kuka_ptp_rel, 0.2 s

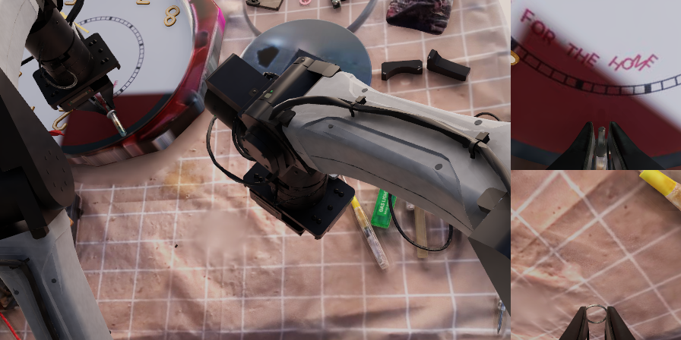R joints 47 114 86 -55 -8 86, 257 77 58, -2 17 -98, -62 -77 -12, 13. L joints 15 138 121 -74 0 -19, 451 350 44, 0 0 -100, 56 -83 0, 11. Camera 16 -12 692, 43 19 -88, 2 -98 -21

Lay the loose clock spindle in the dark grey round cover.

R: GRIP(0.0)
L: PTP_REL {A1 -0.01, A2 -0.43, A3 -0.89, A4 0.35, A5 0.00, A6 -0.01}
L: GRIP(10.5)
